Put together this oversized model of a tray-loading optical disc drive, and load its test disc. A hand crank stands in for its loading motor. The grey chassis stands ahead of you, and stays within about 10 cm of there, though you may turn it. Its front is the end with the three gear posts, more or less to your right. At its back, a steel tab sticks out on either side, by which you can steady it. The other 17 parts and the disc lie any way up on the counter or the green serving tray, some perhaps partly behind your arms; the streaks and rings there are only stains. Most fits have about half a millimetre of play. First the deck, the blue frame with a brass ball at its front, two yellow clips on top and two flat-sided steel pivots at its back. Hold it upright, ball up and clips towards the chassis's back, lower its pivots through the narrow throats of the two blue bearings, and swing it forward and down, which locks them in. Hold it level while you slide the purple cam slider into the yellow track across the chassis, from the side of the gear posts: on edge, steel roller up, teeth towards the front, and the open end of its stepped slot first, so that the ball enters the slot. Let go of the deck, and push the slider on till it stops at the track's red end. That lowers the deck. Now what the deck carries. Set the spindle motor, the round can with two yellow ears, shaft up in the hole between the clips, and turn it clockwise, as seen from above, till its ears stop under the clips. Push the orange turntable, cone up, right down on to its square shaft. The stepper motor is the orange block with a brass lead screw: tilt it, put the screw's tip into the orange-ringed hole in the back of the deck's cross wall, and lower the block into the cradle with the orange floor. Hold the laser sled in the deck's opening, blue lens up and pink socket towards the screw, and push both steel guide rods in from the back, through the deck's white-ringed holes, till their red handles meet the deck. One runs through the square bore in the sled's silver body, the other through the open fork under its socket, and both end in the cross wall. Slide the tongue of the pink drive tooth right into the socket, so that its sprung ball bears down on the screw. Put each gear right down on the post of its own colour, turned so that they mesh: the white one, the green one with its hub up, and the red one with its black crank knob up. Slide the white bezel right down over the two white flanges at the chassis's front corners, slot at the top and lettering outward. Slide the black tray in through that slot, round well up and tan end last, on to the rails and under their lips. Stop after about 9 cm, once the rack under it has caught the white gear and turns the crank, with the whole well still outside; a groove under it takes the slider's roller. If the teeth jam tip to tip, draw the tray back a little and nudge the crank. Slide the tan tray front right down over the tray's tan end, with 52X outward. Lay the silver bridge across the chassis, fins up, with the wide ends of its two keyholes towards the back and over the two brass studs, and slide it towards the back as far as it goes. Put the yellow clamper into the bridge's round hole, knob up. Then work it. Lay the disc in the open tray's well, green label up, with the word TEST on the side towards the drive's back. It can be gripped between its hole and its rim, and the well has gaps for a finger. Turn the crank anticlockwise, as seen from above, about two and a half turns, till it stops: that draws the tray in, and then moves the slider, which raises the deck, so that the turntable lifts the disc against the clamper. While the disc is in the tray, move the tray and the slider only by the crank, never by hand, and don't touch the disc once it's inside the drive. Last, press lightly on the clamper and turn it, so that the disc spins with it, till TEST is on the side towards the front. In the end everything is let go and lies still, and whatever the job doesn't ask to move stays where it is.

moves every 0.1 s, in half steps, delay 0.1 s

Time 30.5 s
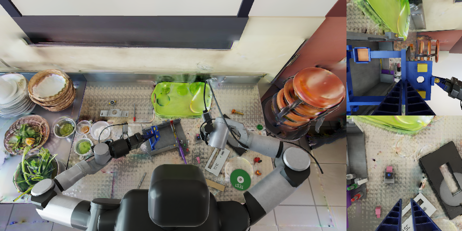C566 R554755338501593537595487530015e607674284 L479761338581527552526404511007e385714256

L493502496
L497504497
L500504498
L500504498
L500504498
L500504498
L500504498
L500504498
L500504498e506520484
L500504498e517544469
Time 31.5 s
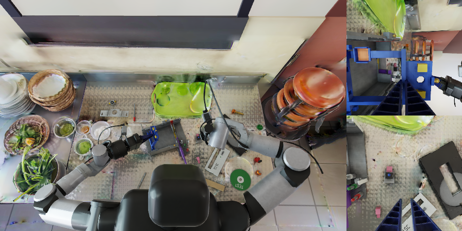C566 R554755338501593537595487530015e607674284 L479761338581525553523403510007e386719252

L497502497e526554461
L495502497e530554464
L497502497e535552467
L497502497e539550472
L497502497e543550475
